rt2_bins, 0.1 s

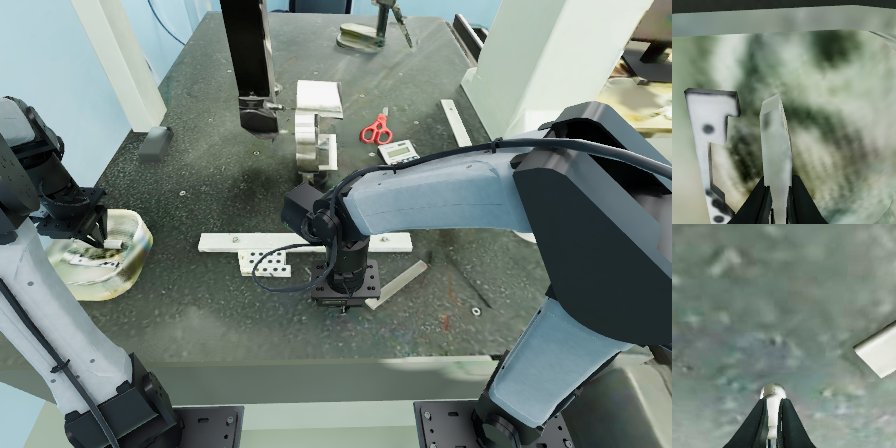R 185 -25 31, -2 0 -100, 0 -100 0, 7. L 317 428 47, -1 -1 -100, 100 -7 -1, 10. Camera -84 5 559, 65 -3 -76, -3 -100 2

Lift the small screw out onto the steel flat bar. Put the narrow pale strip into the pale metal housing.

0 128 128 128 128 128 128 255 128 128 128 128 128 128 255
